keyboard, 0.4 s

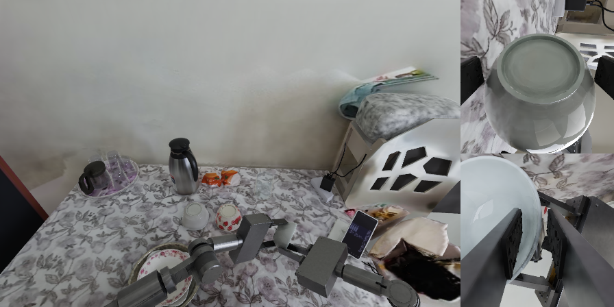R 184 702 394, -69 41 59, -67 -6 -74, 20. L 172 702 452, 83 39 41, 30 -92 26, 94. Base. Camera 798, 0 61 79, 100 0 0

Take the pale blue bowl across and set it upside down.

R> d4 r2 s4 L> x9
